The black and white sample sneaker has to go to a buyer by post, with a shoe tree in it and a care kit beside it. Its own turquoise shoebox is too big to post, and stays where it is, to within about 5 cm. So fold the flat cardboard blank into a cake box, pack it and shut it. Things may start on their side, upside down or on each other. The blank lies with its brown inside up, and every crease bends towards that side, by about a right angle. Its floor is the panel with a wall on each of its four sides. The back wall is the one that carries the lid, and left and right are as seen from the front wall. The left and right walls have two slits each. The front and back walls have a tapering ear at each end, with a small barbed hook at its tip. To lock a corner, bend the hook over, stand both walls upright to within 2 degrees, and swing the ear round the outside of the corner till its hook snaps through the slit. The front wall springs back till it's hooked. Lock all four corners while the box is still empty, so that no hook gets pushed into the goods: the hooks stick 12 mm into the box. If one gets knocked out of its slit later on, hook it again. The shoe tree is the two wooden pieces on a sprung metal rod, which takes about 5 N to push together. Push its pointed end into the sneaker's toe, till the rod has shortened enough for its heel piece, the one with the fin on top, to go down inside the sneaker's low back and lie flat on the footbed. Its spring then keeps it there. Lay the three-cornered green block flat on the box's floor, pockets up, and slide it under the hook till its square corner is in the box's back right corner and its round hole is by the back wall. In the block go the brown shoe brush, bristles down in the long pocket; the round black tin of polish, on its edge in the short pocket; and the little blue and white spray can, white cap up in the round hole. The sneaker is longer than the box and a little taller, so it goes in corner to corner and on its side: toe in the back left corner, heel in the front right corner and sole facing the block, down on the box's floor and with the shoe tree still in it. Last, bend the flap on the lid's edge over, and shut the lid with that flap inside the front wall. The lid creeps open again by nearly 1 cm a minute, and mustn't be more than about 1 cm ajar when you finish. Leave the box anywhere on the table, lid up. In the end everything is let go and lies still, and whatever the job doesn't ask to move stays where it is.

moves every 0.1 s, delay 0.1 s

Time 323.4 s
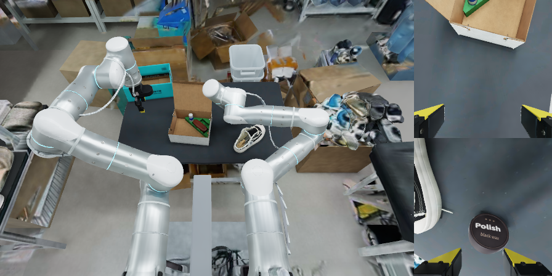C558 R550789488548583527428519567045e620707401 L397748468500600500512500401085e372641348

R504489504490487504500e510495488
R503490504490487504500
R505489506491487504500
R504489505492487504500
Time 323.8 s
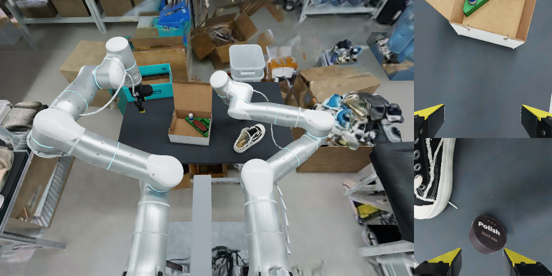C558 R551787488539590522415526545045e623706397 L397748468500600500512500401085e372641348

R504489505492487505500
R503490504492486505500
R504489505492486505500
R503490505492485506500
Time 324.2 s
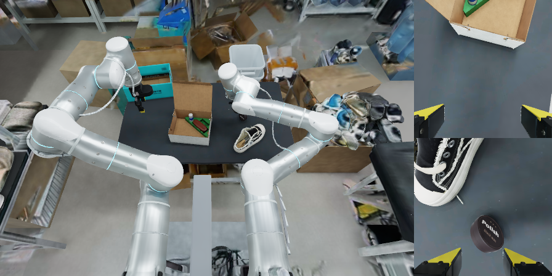C558 R552784489528595516405526517045e626707393 L397748468500600500512500401085e372641348

R503489506493486506500
R504489505494486506500
R503489505494485506500
R504489505494486506500
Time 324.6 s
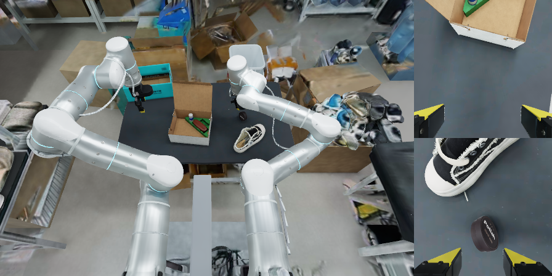C558 R552781490518598510402519490045e627708391 L397748468500600500512500401085e372641348

R504489506495486507500
R504490505495485507500
R504490505495485507500
R504490505496485507500
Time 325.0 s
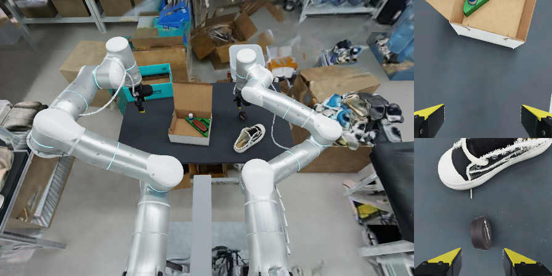C558 R553778490508600504407509465045e628710389 L397748468500600500512500401085e372641348

R504489505496485507500
R503493503498493505500
R502495504
R499498501
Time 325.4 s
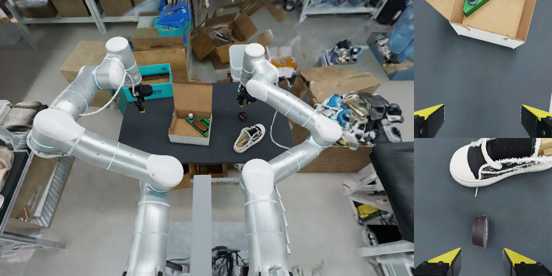C558 R554776492501600500413500450045e628711389 L397748468500600500512500401085e372641348

R499498500
R499498500
hold
hold
hold
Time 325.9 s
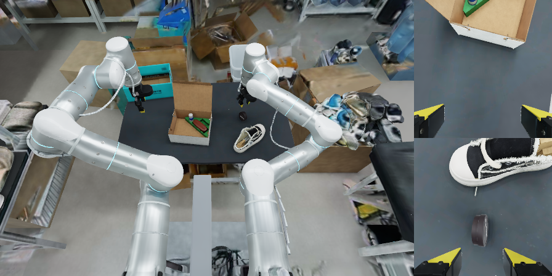C558 R554775492500600500413500450045e628712389 L397748468500600500512500401085e372641348

hold
R500506500
R500512501
R501517500499501499500
R501519499
R501518499500501499500
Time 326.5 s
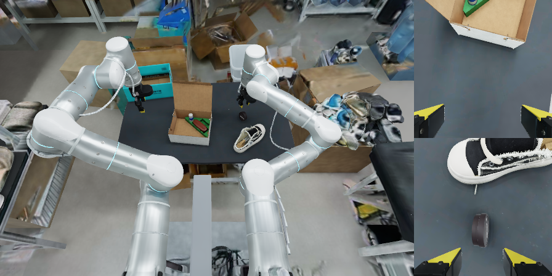C558 R554779493499600500413500452045e628713389 L397748468500600500512500401085e372641348

R500518499500502500500
R500514498
R501514498
R501515499
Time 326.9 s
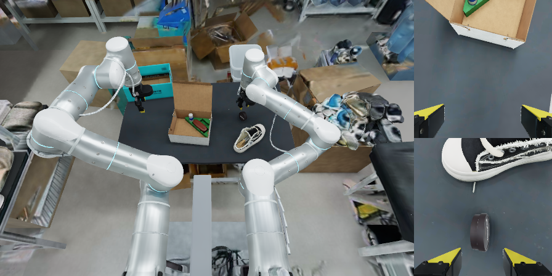C558 R554784493499600501412500453045e628716388 L397748468500600500512500401085e372641348

R501518498499501499500
R501518498
R500516498
R501514498
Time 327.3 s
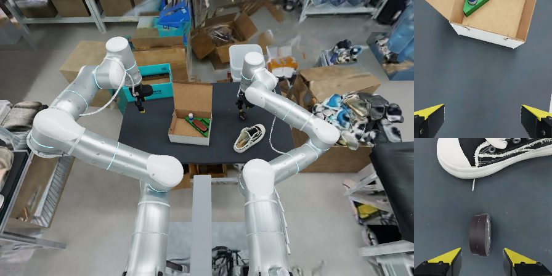C558 R554789493500600501411500454045e628717388 L397748468500600500512500401085e372641348

R501510498
R501509499
R500509499
R500510498
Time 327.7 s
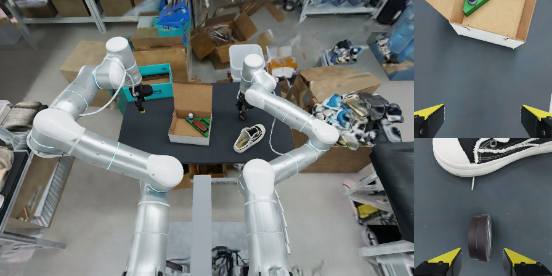C558 R554793493500600500411500454045e628719387 L397748468500600500512500401085e372641348

R500510498
R500509499
R500508499
R500508498
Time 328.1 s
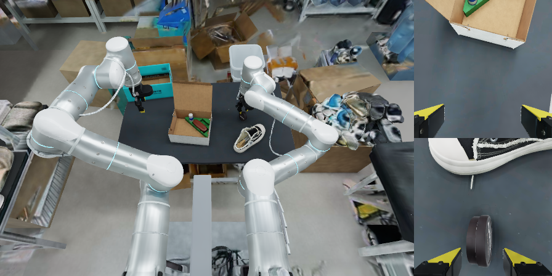C558 R554796493500600500411500454045e628720387 L397748468500600500512500401085e372641348

R501507498
R501507498
R500505499
R500505499
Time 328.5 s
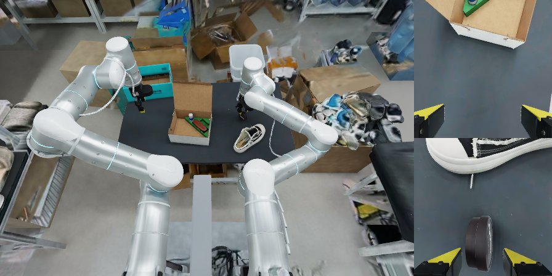C558 R555797493500600500411500454045e628720387 L397748468500600500512500401085e372641348

R500505499
R500505499
R500505499
R500505499
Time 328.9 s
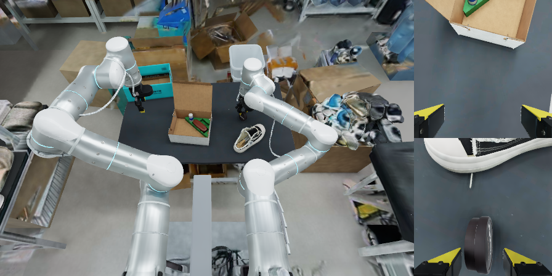C558 R554798493500600500411500454045e628721387 L397748468500600500512500401085e372641348

R500506499
R500506499
R500505498
R501505499
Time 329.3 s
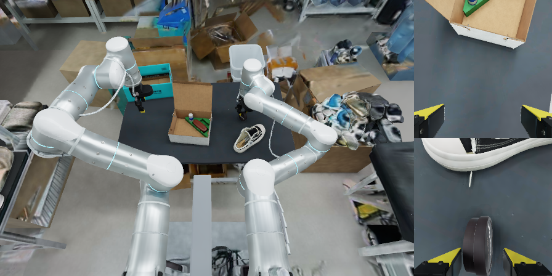C558 R554800493500600500411500454045e628721387 L397748468500600500512500401085e372641348

R500505499
R500505499
R500503499
R501502499
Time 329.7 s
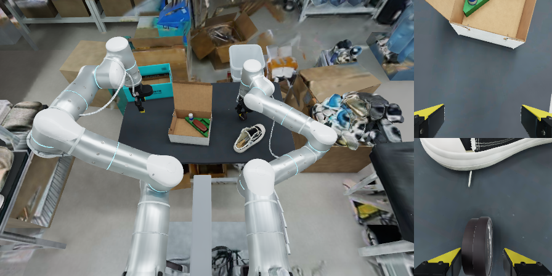C558 R554801493500600500411500454045e628722387 L397748468500600500512500401085e372641348

R501502499
R500502499
hold
hold
hold
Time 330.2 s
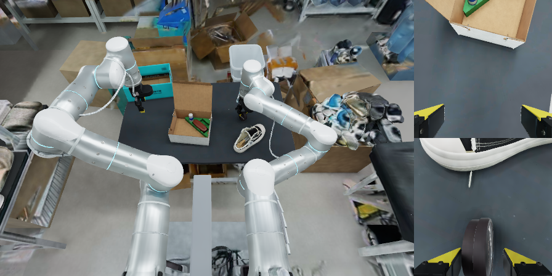C558 R554801493500600500411500454045e628722387 L397748468500600500512500401085e372641348

hold
R500500500500501500460
R500500500500501500460
R500500500500500500470
R500500500500500500476
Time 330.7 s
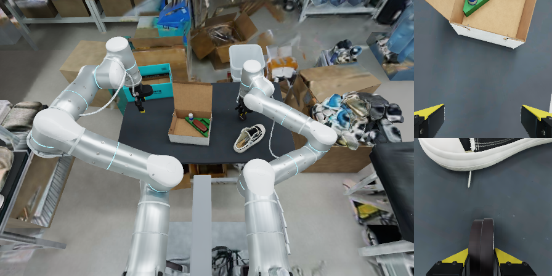C558 R554801493500600500411500455025e628722387 L397748468500600500512500401085e372641348

R500500500500500500476
R500500500500500500476
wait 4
R500494499
R500488499
R499483500
R498481501
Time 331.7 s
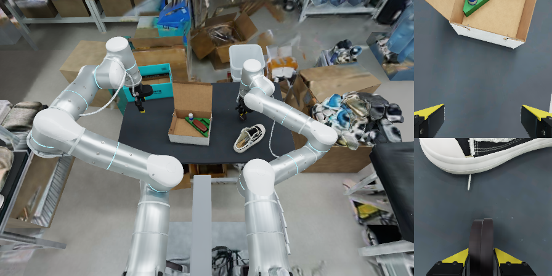C558 R554800492500600499411500455024e628721387 L397748468500600500512500401085e372641348

R498481501
R498486501
R496487498
R495488494501499501490
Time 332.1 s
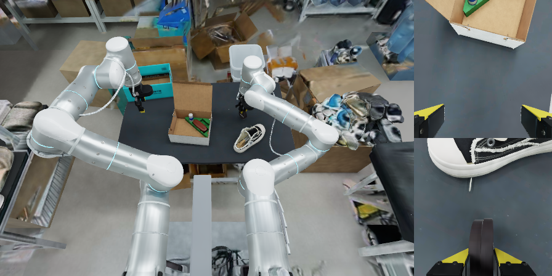C558 R554794492500600500411500455024e629719387 L397748468500600500512500401085e372641348

R493486493
R494486493
R494485493501499500490
R494485493
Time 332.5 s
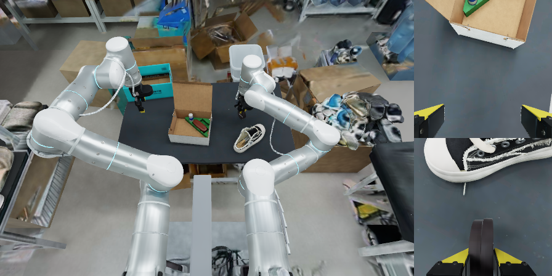C558 R551790489499600500411499454024e629718386 L397748468500600500512500401085e372641348

R494486492501499501490
R496490495
R496490495501499501490
R495489493
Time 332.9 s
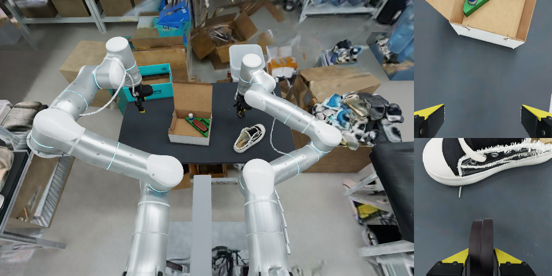C558 R549786486498600501412499452024e630717385 L397748468500600500512500401085e372641348

R493488492501499500490
R493487492501498501490
R492488491
R493487492502499501490
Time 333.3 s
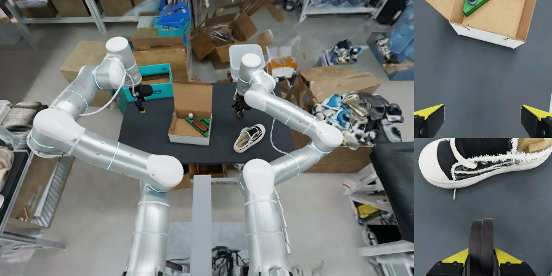C558 R546783483497600501413498451024e630717384 L397748468500600500512500401085e372641348

R493487492
R494489493
R493491494501499500490
R490492494
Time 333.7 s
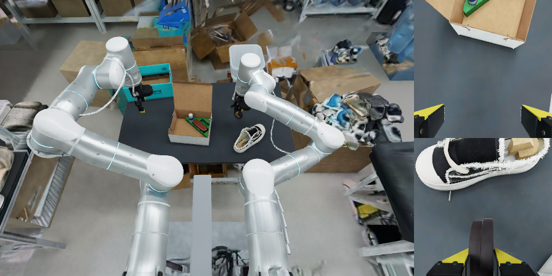C558 R543779480496600503413498450024e631716383 L397748468500600500512500401085e372641348

R488492493501498501490
R487491493501498501490
R488491493501498501490
R487491493
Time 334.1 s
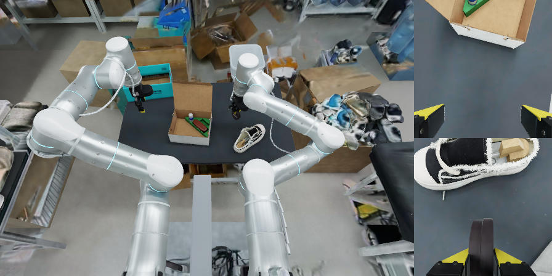C558 R539777477496600504414498449024e631716383 L397748468500600500512500401085e372641348

R487491493502498501490
R489492494
R489494495502498501490
R488495496
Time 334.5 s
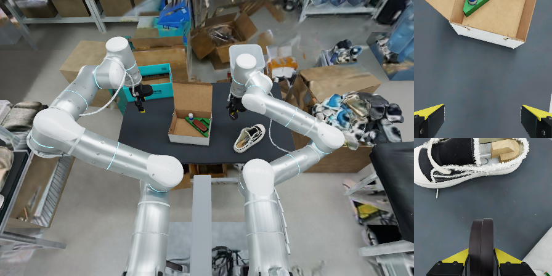C558 R535774475495600505415498447024e631716384 L397748468500600500512500401085e372641348

R485496496501498501490
R484496496502497501490
R484495495502498502490
R484496494502498502490
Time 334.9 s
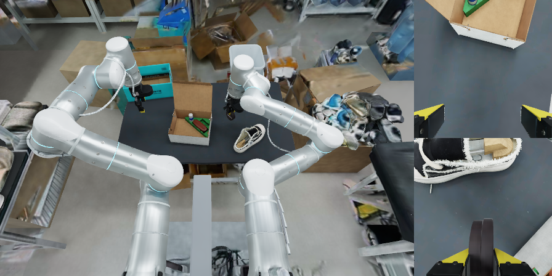C558 R530773473493600507417498445024e630716385 L397748468500600500512500401085e372641348

R484496495502497501490
R487497496e499496503
R487498497501498501490
R487499498
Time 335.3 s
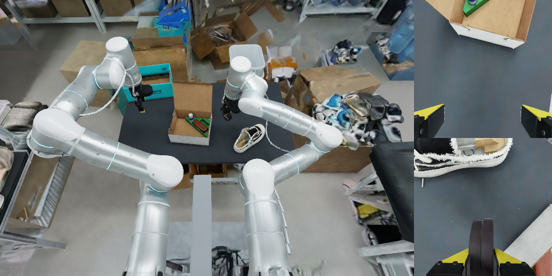C558 R525772472492599509418498442024e630717385 L397748468500600500512500401085e372641348

R485500497501498501490
R483500497502497501490
R483500497502498501490
R483501496501498501490
